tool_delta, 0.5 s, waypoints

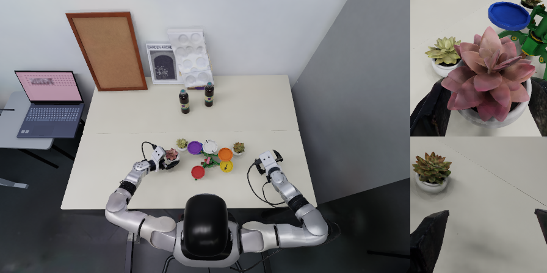R 275 888 340, -10 54 83, 86 -38 35, 82. L -143 929 351, 75 41 51, 60 -12 -79, 61. Camera 1030, 0 90 44, 100 -1 0

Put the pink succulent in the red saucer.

R500500500500500500501 L532598509469494520459
